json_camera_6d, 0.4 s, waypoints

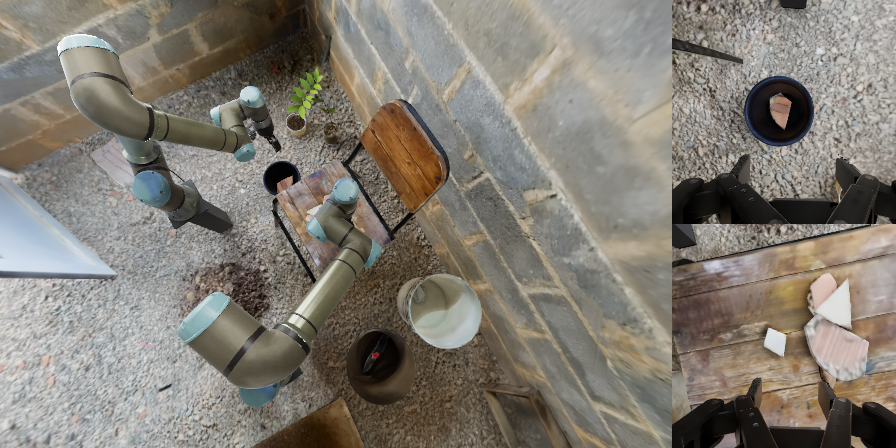R 32 -33 1110, 1 19 98, -33 -93 18, 60. L -291 -366 1296, 2 26 96, -62 -76 22, 86. Camera 1620, -1 -19 -98
{"right": {"position": [0.032, -0.033, 1.110], "rotation": [-0.943, 0.327, -0.057, -0.332, -0.926, 0.182], "gripper": 0.060}, "left": {"position": [-0.291, -0.366, 1.296], "rotation": [-0.788, 0.598, -0.147, -0.615, -0.757, 0.220], "gripper": 0.086}}

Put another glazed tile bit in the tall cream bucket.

{"right": {"position": [-0.007, -0.067, 1.105], "rotation": [-0.925, 0.375, -0.067, -0.381, -0.907, 0.180], "gripper": 0.061}, "left": {"position": [-0.291, -0.366, 1.296], "rotation": [-0.787, 0.599, -0.147, -0.617, -0.756, 0.220], "gripper": 0.087}}
